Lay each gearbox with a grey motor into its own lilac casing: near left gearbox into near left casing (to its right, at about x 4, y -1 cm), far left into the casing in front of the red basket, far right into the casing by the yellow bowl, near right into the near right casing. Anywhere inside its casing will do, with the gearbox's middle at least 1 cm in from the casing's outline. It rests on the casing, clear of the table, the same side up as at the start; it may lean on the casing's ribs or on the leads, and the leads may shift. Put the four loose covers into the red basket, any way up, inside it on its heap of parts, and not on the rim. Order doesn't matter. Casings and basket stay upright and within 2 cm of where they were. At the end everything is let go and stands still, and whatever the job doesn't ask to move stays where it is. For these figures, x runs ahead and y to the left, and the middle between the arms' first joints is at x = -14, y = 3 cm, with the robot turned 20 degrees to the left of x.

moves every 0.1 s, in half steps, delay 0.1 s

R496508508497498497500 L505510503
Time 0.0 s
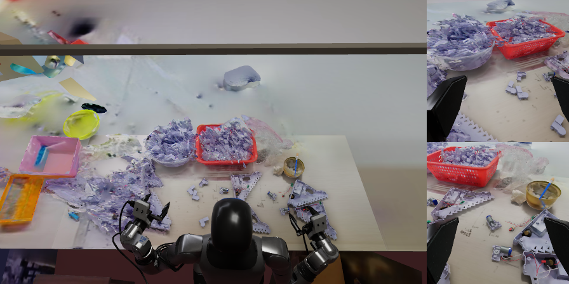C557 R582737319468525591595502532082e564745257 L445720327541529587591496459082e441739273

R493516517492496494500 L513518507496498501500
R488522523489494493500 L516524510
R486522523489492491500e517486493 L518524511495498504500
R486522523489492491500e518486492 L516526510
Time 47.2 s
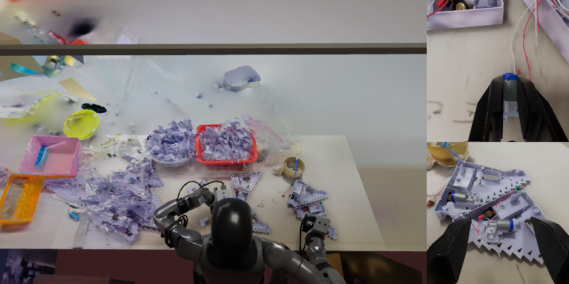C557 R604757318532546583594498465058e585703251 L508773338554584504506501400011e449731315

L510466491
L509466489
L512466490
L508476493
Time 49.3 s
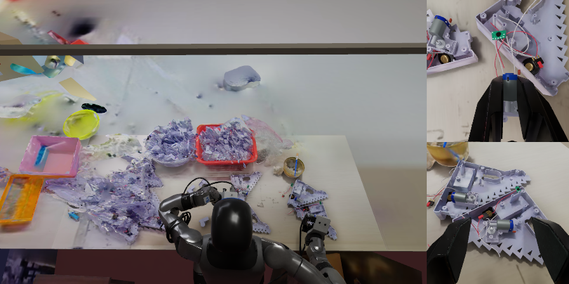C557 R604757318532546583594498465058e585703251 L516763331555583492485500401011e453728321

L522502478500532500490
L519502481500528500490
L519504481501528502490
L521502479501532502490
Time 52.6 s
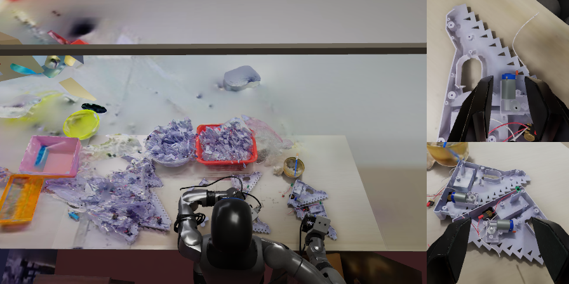C557 R604757318532546583594498465058e585703251 L533769315534583456422500438030e474728328

L497472503
L495470506
L494464508
L495470506
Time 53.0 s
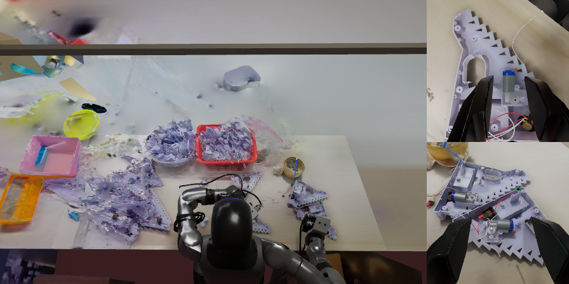C557 R604757318532546583594498465058e585703251 L532765317534583457421500438030e473726329

L497480503
L500490500
L500494500
L500494500
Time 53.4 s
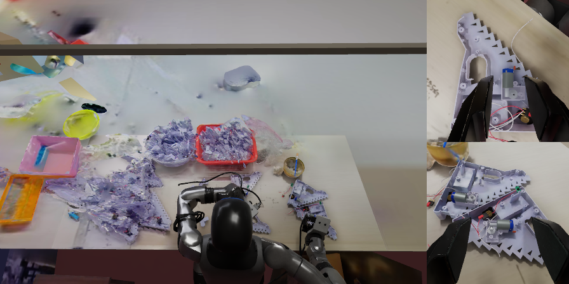C557 R604757318532546583594498465058e585703251 L532762317534583456421500438030e473724330

L500494500
L500494500
hold
hold
hold
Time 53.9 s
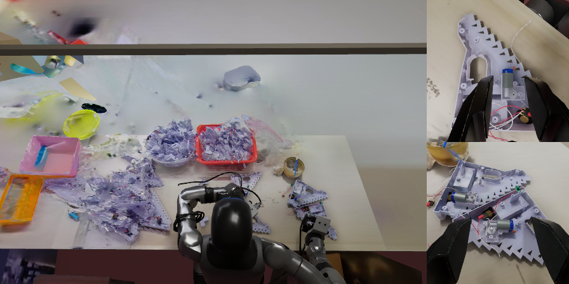C557 R604757318532546583594498465058e585703251 L532762317535583456421500438030e472724330

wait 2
L487502500
L475502502
L468502500
L470502497
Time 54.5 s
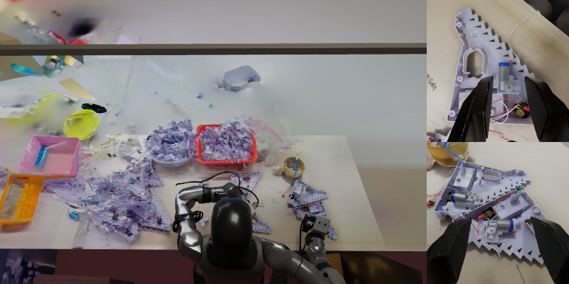C557 R604757318532546583594498465058e585703251 L529762318535583457422500437030e470723329

L470502497
L470502497
L468504498
L473502496
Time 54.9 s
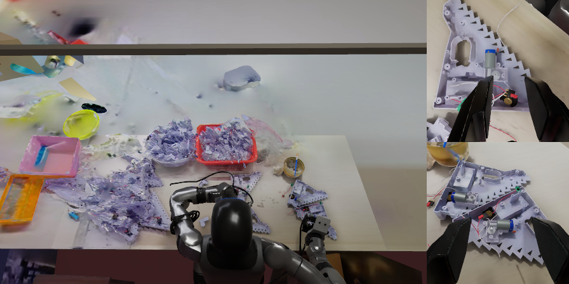C557 R604757318532546583594498465058e585703251 L523762318535583457422500437030e464723328

L473502496499502498505
L472502496499502498505
L468504498
L468504498
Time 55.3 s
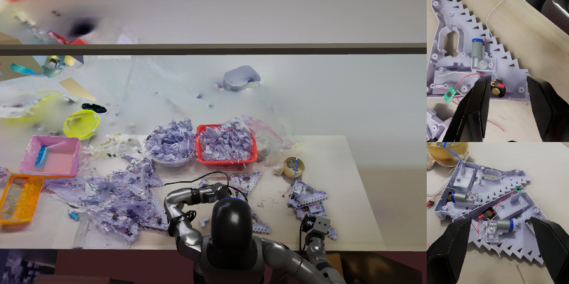C557 R604757318532546583594498465058e585703251 L518762318535583456422500437035e459723326

L468504498
L468504500
L468504500
L472504498
